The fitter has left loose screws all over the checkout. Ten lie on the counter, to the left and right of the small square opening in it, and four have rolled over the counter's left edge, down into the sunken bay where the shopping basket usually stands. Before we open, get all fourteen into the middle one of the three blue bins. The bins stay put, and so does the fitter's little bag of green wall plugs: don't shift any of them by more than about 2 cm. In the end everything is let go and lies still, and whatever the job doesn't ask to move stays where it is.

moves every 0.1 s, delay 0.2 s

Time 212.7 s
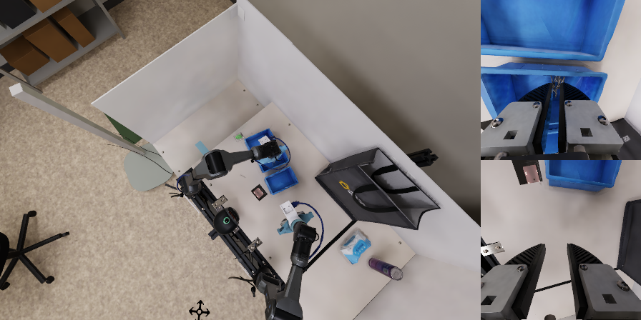C579 R561749231506599514588488546040 L545770307516599506586483548012

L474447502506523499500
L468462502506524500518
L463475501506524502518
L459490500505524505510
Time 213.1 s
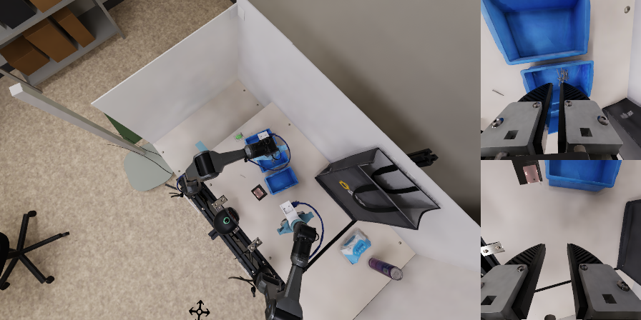C579 R561749231506599514588488546040 L538753307518598507595481524019

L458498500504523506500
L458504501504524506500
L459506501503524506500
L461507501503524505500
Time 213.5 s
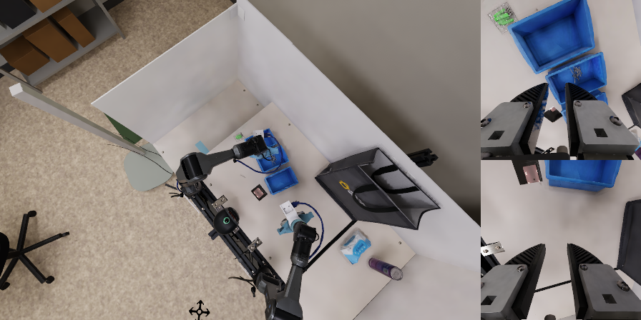C579 R561749231506599514588488546040 L522753306513599506599488494029

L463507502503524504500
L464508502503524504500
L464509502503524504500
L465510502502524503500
